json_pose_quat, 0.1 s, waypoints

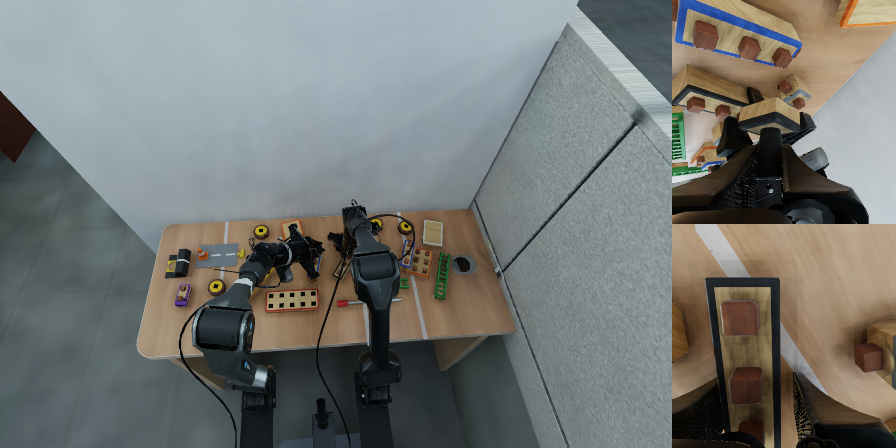R 374 -114 13, -3 0 -100, -52 -86 2, 42. L 349 -13 124, 47 -61 -64, 88 39 28, 17. Camera -173 -37 1026, 56 -3 -83, -4 -100 0
{"right": {"position": [0.374, -0.114, 0.013], "rotation": [0.005, 0.963, -0.269, -0.016], "gripper": 0.042}, "left": {"position": [0.349, -0.013, 0.124], "rotation": [0.410, 0.541, 0.726, -0.112], "gripper": 0.017}}

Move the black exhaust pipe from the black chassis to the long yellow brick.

{"right": {"position": [0.370, -0.110, 0.040], "rotation": [0.007, 0.964, -0.264, -0.021], "gripper": 0.043}, "left": {"position": [0.353, 0.085, 0.137], "rotation": [0.378, 0.663, 0.646, 0.041], "gripper": 0.000}}
